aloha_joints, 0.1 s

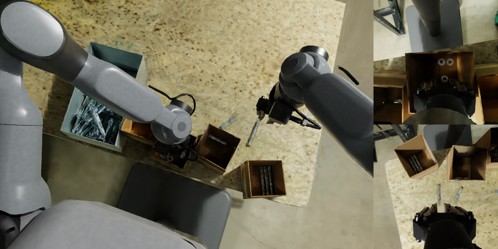R joints 78 63 -129 101 9 39 -41, 450 -205 148, -1 0 -100, 9 100 0, 21. L joints 133 76 -77 -114 4 -3 50, 323 30 19, 1 0 -100, 12 99 0, 41. Camera 138 -72 1000, 25 9 -96, 33 -95 0
[2.320, 1.322, -1.342, -1.994, 0.066, -0.052, 0.864, 0.46, 1.362, 1.100, -2.254, 1.764, 0.154, 0.686, -0.717, 0.24]

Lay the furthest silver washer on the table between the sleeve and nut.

[2.348, 1.304, -1.360, -1.993, 0.083, -0.049, 0.880, 0.47, 1.362, 1.100, -2.254, 1.764, 0.154, 0.686, -0.717, 0.24]
